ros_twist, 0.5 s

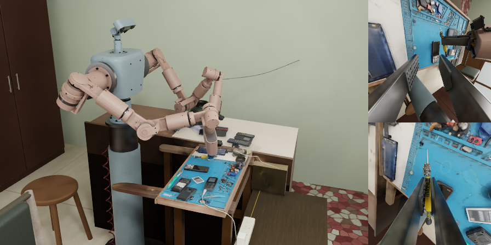R 504 -16 78, -8 42 -90, 43 -80 -41, 7. L 464 119 153, 4 -61 -79, 6 -78 62, 35. Camera 948 -1612 858, -32 88 -34, 94 35 0

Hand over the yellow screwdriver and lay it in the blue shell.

right_twist: {linear: {x: -0.033, y: 0.028, z: 0.046}, angular: {x: 0.71, y: 0.21, z: -0.66}}
right_gripper: {position: 0.000}
left_twist: {linear: {x: -0.037, y: -0.131, z: 0.002}, angular: {x: 0.00, y: 0.00, z: 0.00}}
left_gripper: {position: 0.034}
